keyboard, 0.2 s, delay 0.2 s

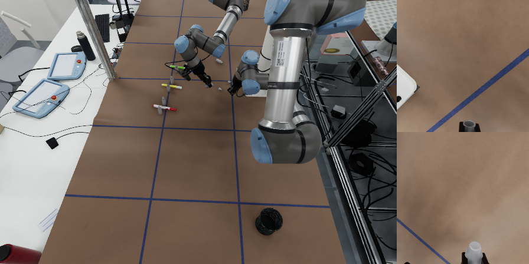R 61 930 998, 49 87 -7, -49 34 80, 20. L 202 933 934, -12 97 23, -74 7 -67, 15. Camera 1006, 0 82 57, 100 0 0

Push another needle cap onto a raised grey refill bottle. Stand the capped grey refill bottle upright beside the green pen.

R> a1 r6 w2 k7 q4 j1 x20 L> a5 r6 w4 i3 e2 j1 x15
